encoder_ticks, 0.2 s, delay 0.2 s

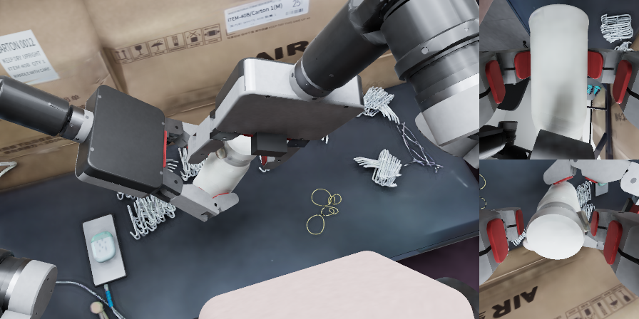R joints -6 110 -147 90 67 -111 113, 349 -32 283, 19 27 -94, 24 92 32, 106. L joints -143 -107 116 -78 -62 105 -144, 336 -23 208, -26 -70 -66, 96 -24 -12, 45. Camera 82 36 897, 38 -11 -92, -29 -96 0
1977,3300,372,3069,2806,782,3329,106,417,829,3366,1159,1342,3247,406,45

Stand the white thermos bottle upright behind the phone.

2105,3295,484,2961,2870,725,3261,106,417,829,3366,1159,1342,3247,406,2
